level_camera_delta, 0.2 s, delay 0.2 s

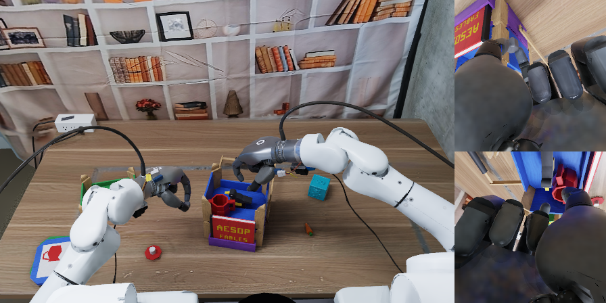R 40 742 672, -13 99 3, 51 10 -85, 25, tips -59 -146 231, -57 -180 230, -28 -136 138, -7 -141 132, 7 -152 120. L -115 789 643, 26 96 -1, -11 5 99, 13, tips -59 156 217, -61 178 218, -32 148 126, -15 158 120, 5 162 111. Camera 963, -1 68 73, 100 1 0

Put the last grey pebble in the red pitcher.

R563499504509480494504t499501500i499499500m500500500 L536447518503509500498m500500500r500500500
